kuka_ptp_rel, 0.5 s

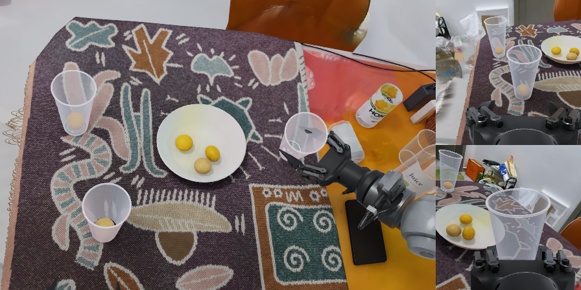R joints 4 31 -93 90 51 21 20, 546 -192 122, 75 50 -44, 65 -67 35, 65. L joints 112 -74 -30 -124 -7 18 -1, 293 210 122, 80 -12 -58, -16 -99 -2, 89. Camera 153 212 865, 44 -28 -85, -12 -96 25

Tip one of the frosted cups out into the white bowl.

R: PTP_REL {A1 -2.49, A2 -2.35, A3 1.64, A4 -3.60, A5 17.86, A6 5.77, A7 -16.92}
R: GRIP(59.8)
